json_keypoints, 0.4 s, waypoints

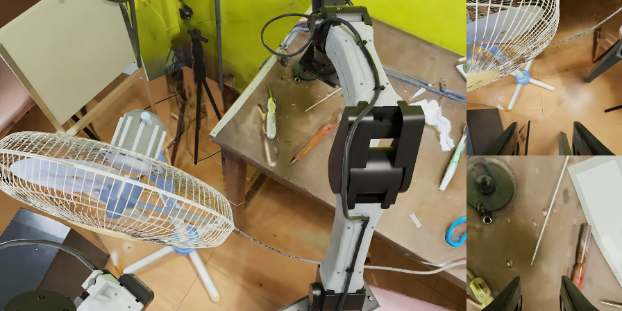R 421 -456 140, 21 -33 -92, -87 -50 -2, 28. L 116 77 265, 34 -49 -80, -88 -46 -10, 38. Camera 14 -34 796, 42 -20 -88, -42 -91 0
{"right": {"points": [395.6, -416.1, 250.7, 442.3, -443.9, 141.0, 400.4, -468.1, 139.9]}, "left": {"points": [74.2, 136.5, 360.7, 90.2, 64.3, 262.0, 141.0, 90.6, 267.7]}}

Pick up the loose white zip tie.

{"right": {"points": [431.7, -458.4, 207.4, 466.0, -492.8, 95.1, 420.0, -506.1, 95.4]}, "left": {"points": [67.4, 124.1, 368.4, 80.9, 34.7, 284.8, 132.4, 51.7, 292.9]}}
